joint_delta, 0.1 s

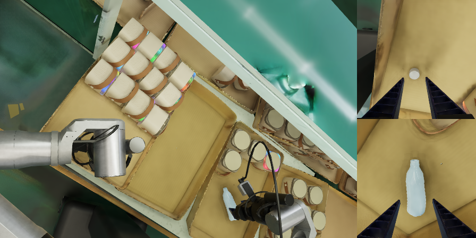R joints 1 -71 9 -127 -62 88 -92, 211 -368 78, 0 0 -100, 63 -78 0, 63. L joints -46 74 -46 -134 75 86 -75, 255 211 140, 0 1 -100, 100 9 0, 42. Camera 211 297 1003, 24 -32 -92, 27 -88 38

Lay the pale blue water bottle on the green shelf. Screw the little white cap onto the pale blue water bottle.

R491517525517523493495499 L506497494502488495502499
